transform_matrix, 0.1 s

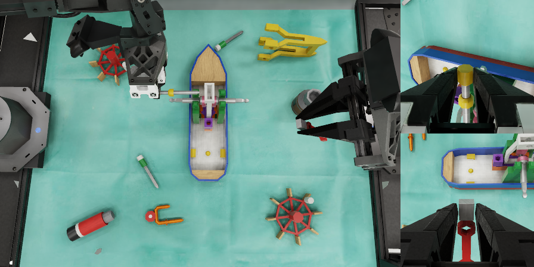R -38 -158 270, -8 72 -69, 100 1 -9, 13. L 58 99 148, -40 1 -92, 92 1 -40, 13. Camera -133 2 687, 19 1 -98, 1 -100 -1
right matrix: 0.058 0.996 -0.075 -0.038 0.691 0.014 0.722 -0.158 0.720 -0.094 -0.688 0.270; gripper: 0.013
left matrix: -0.004 0.918 -0.396 0.058 1.000 0.008 0.007 0.099 0.009 -0.396 -0.918 0.148; gripper: 0.013

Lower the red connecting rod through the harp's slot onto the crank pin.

right matrix: 0.058 0.998 -0.020 -0.015 0.529 -0.014 0.848 -0.126 0.846 -0.060 -0.529 0.277; gripper: 0.000
left matrix: -0.004 0.918 -0.396 0.058 1.000 0.007 0.008 0.100 0.010 -0.395 -0.918 0.148; gripper: 0.000
